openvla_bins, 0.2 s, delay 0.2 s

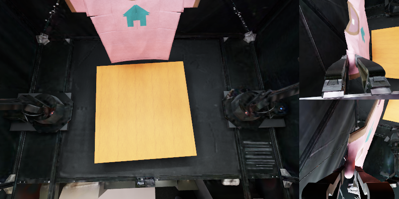R 122 -350 430, -80 -10 60, -7 99 7, 13. L -214 -325 422, 73 -21 65, 21 98 8, 11. Camera 840, 1 -30 -95

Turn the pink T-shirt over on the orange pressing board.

128 128 128 128 128 128 0 128 128 128 128 128 128 0
